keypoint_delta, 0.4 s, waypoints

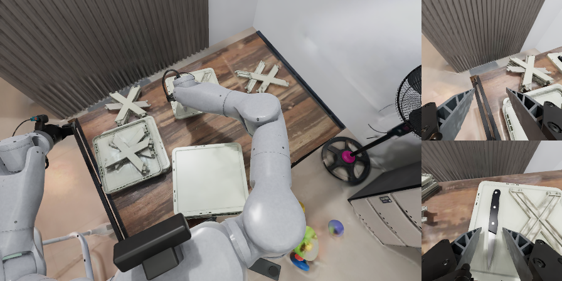R -138 876 576, -20 85 49, 92 -1 39, 39. L -553 760 361, -12 71 70, 99 0 16, 57. Camera 935, 0 93 37, 100 0 0

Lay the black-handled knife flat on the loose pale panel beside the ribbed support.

R511447481495499500504500503 L500500500504500501496500500
